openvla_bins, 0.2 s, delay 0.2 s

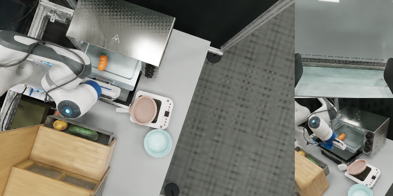R -204 -70 851, 13 -38 92, -95 -30 1, 53. Camera 941, 0 -4 -100

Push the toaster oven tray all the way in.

135 109 129 128 128 128 172
